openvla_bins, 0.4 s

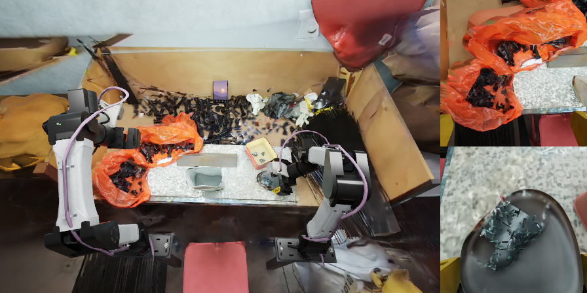R 224 140 986, -64 41 65, -5 -86 50, 93. L -319 -23 745, 4 8 100, 100 3 -4, 94. Camera 936, -1 -52 -85

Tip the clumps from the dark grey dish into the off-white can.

128 128 128 128 127 128 254 128 128 128 128 128 128 255
